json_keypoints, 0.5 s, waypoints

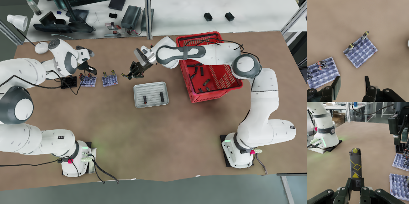R 432 155 228, -35 79 -51, 92 40 0, 19. L 500 413 197, 16 -20 -97, -48 -87 10, 47. Camera -175 15 1166, 41 -1 -91, -5 -100 -1
{"right": {"points": [473.4, 59.8, 288.7, 413.8, 146.7, 228.0, 449.8, 162.5, 228.0]}, "left": {"points": [481.4, 436.7, 313.1, 484.3, 383.6, 200.6, 516.4, 441.4, 193.7]}}

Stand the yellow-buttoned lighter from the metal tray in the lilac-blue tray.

{"right": {"points": [473.7, 57.9, 287.1, 423.4, 149.5, 227.3, 441.8, 157.4, 227.3]}, "left": {"points": [384.7, 290.4, 407.5, 380.8, 217.7, 306.5, 440.4, 246.5, 305.2]}}
